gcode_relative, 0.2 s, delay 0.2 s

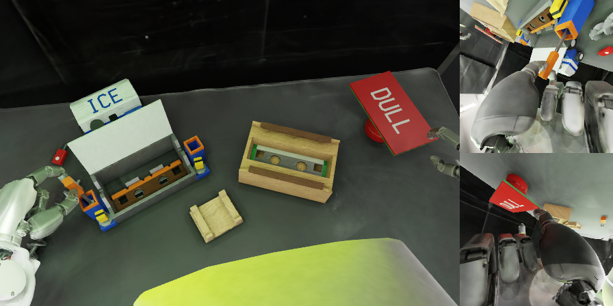R 428 -414 137, 64 22 -74, -73 -14 -67, 37, tips -49 -71 200, -47 -117 200, -25 -78 96, -5 -80 91, 14 -87 81. L 455 296 150, 47 -52 -71, 84 52 17, 14, tips -43 83 193, -43 105 193, -26 76 99, -5 79 94, 13 84 83. Camera 167 43 784, 44 -7 -90, -16 -99 0

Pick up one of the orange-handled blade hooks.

T1 G91 G1 X0.0 Y0.0 Z0.0 A0.0 B0.0 C0.0 S38.2
T2 G91 G1 X-0.4 Y-0.5 Z-7.8 A0.0 B0.0 C0.0 S0.0
